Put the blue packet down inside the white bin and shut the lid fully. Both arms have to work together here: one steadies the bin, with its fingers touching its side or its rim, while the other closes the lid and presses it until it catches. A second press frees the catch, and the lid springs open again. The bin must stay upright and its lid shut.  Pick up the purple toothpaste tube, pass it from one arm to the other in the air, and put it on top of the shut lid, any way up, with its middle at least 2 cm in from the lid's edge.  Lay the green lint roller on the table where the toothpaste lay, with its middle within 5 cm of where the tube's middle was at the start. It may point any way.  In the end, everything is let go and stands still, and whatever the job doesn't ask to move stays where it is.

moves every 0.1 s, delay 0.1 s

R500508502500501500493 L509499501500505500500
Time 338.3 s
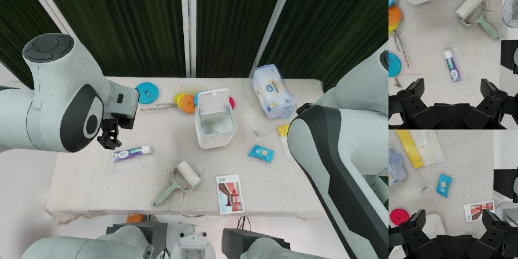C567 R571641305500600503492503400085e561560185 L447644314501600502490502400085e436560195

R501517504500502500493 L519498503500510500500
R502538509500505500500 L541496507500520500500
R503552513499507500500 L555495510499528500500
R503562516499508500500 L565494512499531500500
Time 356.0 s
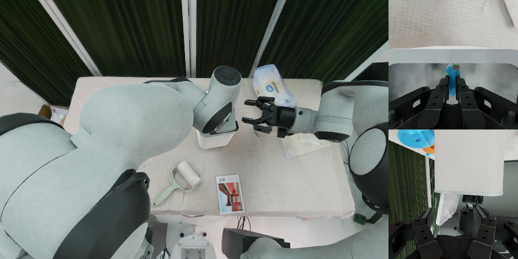C567 R545671345403507523477500403061e581568266 L520693337500600500402500483017e461562263

hold
hold
hold
hold
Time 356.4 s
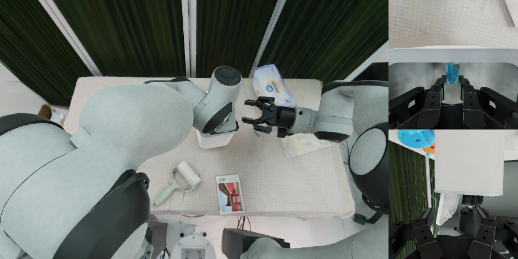C567 R545671345403507523477500403061e581568266 L520693337500600500401500483020e461562262

hold
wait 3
L499491500
L499481500
L499465499
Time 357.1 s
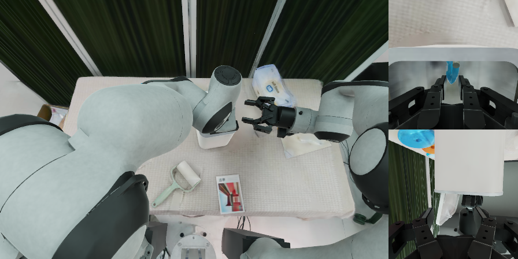C567 R545671345403507523477500403061e581568266 L519690338500600501401500483020e459560260

L500456498
L501446498
L501441499
R496501502 L500439502
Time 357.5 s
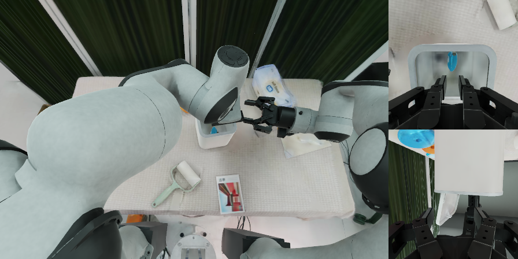C567 R545671345403507523477500403061e581568267 L519668337500600501402500483020e454556251

R491502504 L500442503497500500500
R488504506 L498458515495500499500
R488505506 L497471526494501499500
R491505504 L494489540492501498500
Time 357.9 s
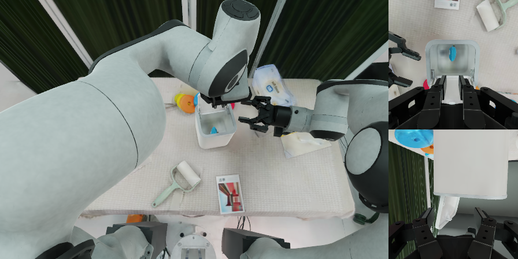C567 R541672346403507522478500403061e580569268 L518648343501600497402500483020e452556250

R493504503 L495496545490500498500
R494504503 L496502544491500498500
R495504503 L497504539492501499500
R497503502 L500514520495501499500
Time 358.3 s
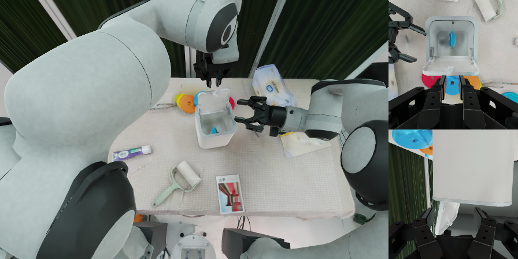C567 R538674347403507522478500403061e579569269 L515649361502599486402500482020e457562264

L501523508497501499500
L502524498
L502517498
L502506500
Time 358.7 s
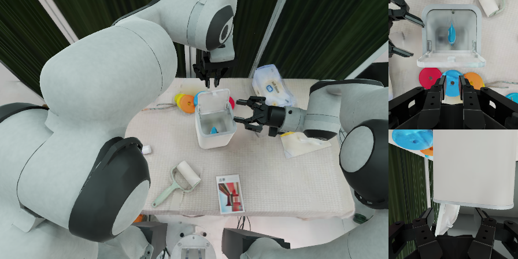C567 R538674347403507523477500403061e579570269 L515657363502599483401499483020e459565270

L502501500
hold
hold
hold
hold
